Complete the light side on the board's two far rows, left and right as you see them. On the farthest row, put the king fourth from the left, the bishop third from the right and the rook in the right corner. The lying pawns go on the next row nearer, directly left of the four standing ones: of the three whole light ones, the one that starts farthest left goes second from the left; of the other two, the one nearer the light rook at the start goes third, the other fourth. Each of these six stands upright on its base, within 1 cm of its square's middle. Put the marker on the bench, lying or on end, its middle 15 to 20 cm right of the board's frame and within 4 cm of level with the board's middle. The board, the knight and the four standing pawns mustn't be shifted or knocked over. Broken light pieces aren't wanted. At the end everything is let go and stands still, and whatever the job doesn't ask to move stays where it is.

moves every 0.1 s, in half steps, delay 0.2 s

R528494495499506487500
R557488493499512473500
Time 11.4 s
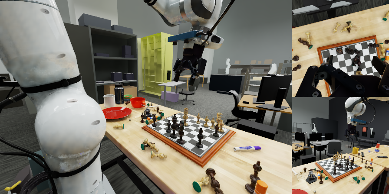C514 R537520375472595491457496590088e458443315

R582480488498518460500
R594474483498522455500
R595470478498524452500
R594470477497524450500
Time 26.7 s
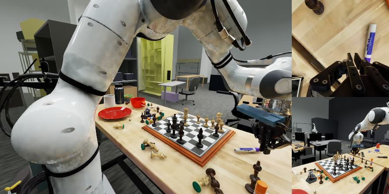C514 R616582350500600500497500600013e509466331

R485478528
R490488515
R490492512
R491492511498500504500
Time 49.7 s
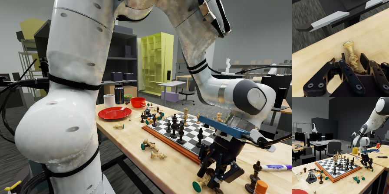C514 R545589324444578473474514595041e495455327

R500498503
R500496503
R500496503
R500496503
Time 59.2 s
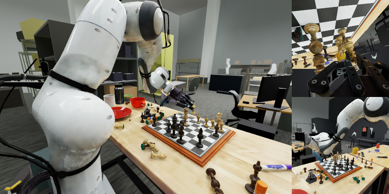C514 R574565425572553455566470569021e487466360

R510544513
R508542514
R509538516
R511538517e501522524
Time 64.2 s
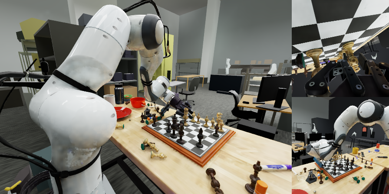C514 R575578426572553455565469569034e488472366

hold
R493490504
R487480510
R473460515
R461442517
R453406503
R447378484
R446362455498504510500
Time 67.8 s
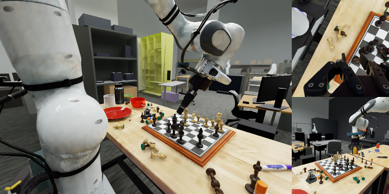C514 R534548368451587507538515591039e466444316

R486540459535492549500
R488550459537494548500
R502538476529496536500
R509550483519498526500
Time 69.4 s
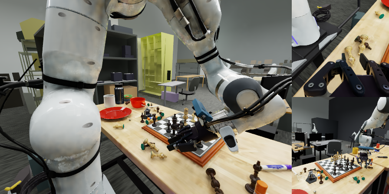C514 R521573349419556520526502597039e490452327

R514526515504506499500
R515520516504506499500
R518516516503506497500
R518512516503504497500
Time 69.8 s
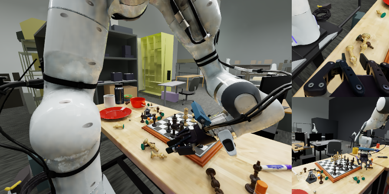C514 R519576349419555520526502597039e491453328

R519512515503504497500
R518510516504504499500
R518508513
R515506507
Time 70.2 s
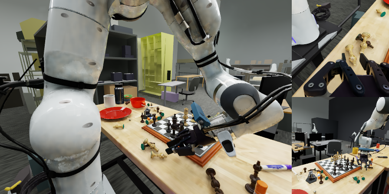C514 R520577349420556521526502596039e491453328

R514504503
R511502500
R506500500
hold
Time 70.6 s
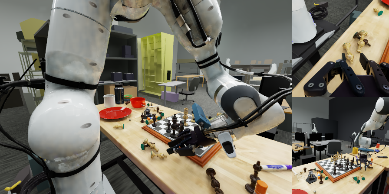C514 R521578351420556523528500596039e493454328

R499496501
R497494500
R497494500
R497494500
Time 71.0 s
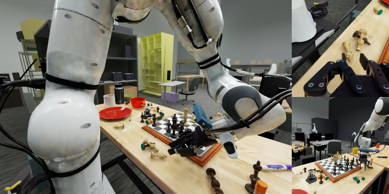C514 R522579351420556523528500596039e493454329

R497494500
R497494500
R497496500
R497496500
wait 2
R486514502
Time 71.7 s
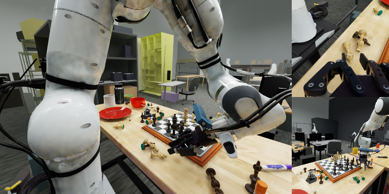C514 R522578351420555523528500596039e493454329

R476528506500498497500
R471530508
R467540509
R470542509
R471544508
R479536507
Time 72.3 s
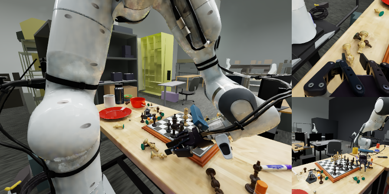C514 R519580352419555522527500596039e493454329

R482534504
R483532505
R483534505
R483532505
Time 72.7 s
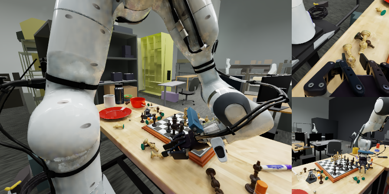C514 R516583352419554523527500596039e494455329

R483534505
R483534505
R484530504
R489526503
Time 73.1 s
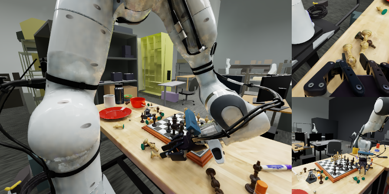C514 R515585353419554523527500596039e494455330

R491522503
R493520501
R493520501
R493520501
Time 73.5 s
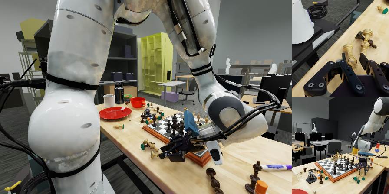C514 R514586353419554523527500596039e494455330

R493516501
R496510501
R499506499
R501502499
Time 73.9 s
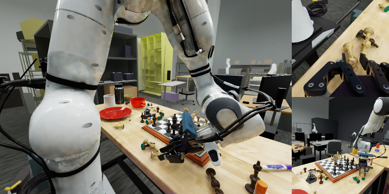C514 R513588353420556522527500596039e494455331

hold
hold
hold
R501498499500500500461
R500498500500500500461
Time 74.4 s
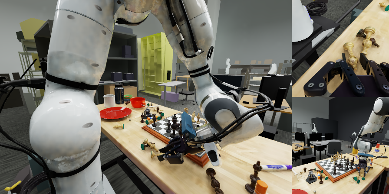C514 R513588353420556522527500596039e494455331

R500498500500500500465
R500498500500500500475
R500498500500500500478
R500498500500500500478
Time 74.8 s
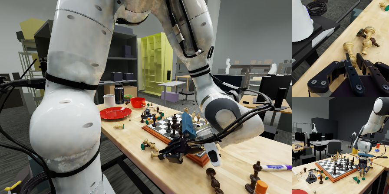C514 R513588353421556522527500596022e494455331

R500498500500500500478
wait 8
R500488500
R500476500
R499452501
R499430501
R497386500
R497354494
R502330496489498488490
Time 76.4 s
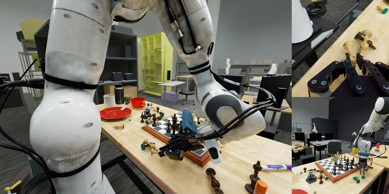C514 R513584354421556524527498596022e491453329

R507322499482500475490
R523340528477502461490
R537362553474504453490
R542402568473504451490
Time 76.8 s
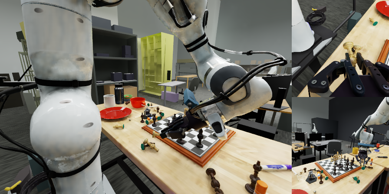C514 R515563356424560524528498596022e477447320

R548440571472504453490
R545470556474504461490
R552486555476506463490
R559490557476508460490
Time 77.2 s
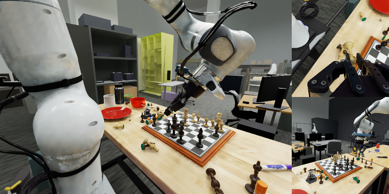C514 R520547366438576521531499595022e462444312

R554492548478506463490
R554490554478506460490
R558488558479508457490
R550490547481508463490
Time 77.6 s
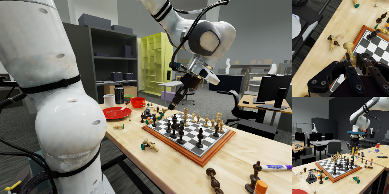C514 R527545377455588515534501594022e459443312

R552488552481508460490
R556488557481508457490
R548490545483508464490
R551488554483508461490
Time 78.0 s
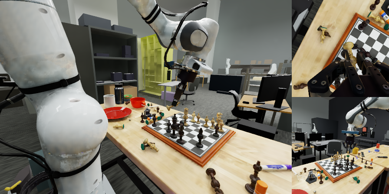C514 R534544386472596510538501593022e457443313

R558488561481508457490
R552492550485508464490
R555494561485508461490
R563496567484508460490
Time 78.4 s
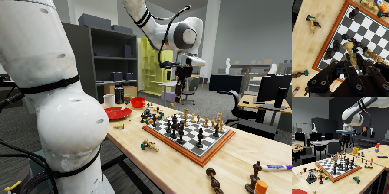C514 R539543393489599506541500591022e456443315

R558498558485508464490
R560500570487508463490
R564500577487508460490
R560500570488508464490
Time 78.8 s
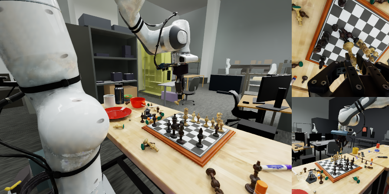C514 R544541401507600500544497590022e457444318

R562504577490508463490
R567506582490508460490
R564506580490506463490
R564516585491506464490
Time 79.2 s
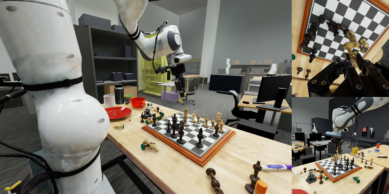C514 R551540409525597495546493588022e461444323

R567524591492506463490
R571530592492506463490
R563552584494506464490
R553564571495506469490
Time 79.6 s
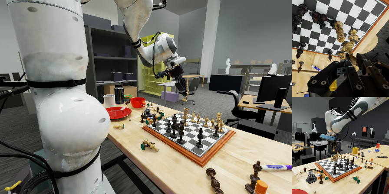C514 R559541420544589489547487587022e467446331

R544568558495504474490
R537560548496502479490
R533548540499502482490
R529532533499500484490
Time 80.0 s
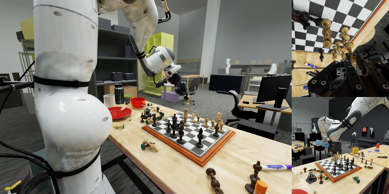C514 R564549427555582485548484586022e474450339

R525526526500500489490
R521522522500500492490
R521520519500500494490
R521522519
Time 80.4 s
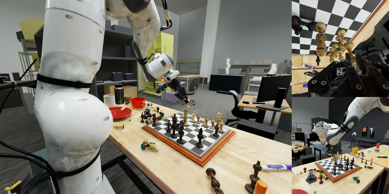C514 R566555431560578484548481586022e478453344

R521522519
R518524519500498494490
R518522519500498494490
R517516517500496494490
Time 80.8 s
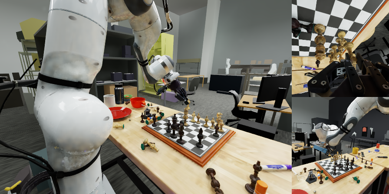C514 R567558431560578483548481585022e479454345

R517510517
R517506517
R515504516
R515504516
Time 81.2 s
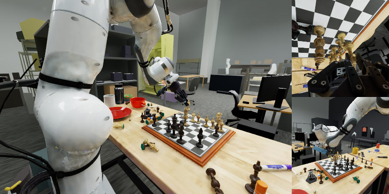C514 R567559431561578483548481586022e480454346

R512506513
R510506510
R506504506
hold
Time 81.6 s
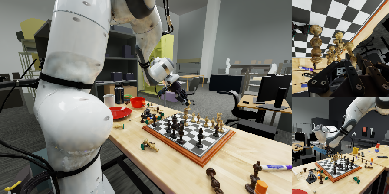C514 R568560433562577484547480586022e480455347

hold
R499496499
R497498497
R497498497
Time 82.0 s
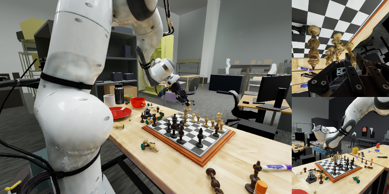C514 R569560434562577484547480586022e481456348

R497498497
R497498497
R497498497
R497498497
R497498497
R497518497
R497536497
R497554497499502501490
R497568497
R499556499
R500552500
R501544501
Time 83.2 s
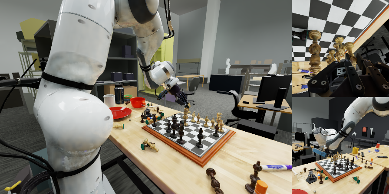C514 R568566433562577483547481586022e482457350

R501538501
R501536501
R501526501
R501524501
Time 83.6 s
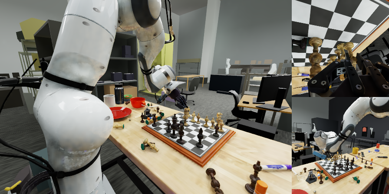C514 R568571433562577483548481586022e484459352

R501522501
R500526503
R500522503
R501522501
